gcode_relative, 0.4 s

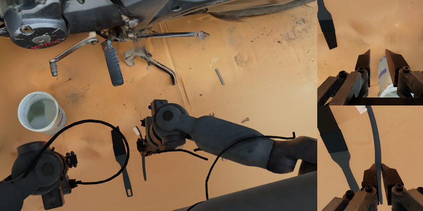R 247 88 35, -12 30 -95, -17 -94 -28, 8. L 270 299 173, 17 0 -99, 0 100 0, 21. Camera 122 70 1226, 22 -5 -97, -24 -97 0

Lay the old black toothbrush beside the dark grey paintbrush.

T1 G91 G1 X0.3 Y3.1 Z-8.5 A-0.1 B0.0 C0.0 S0.0
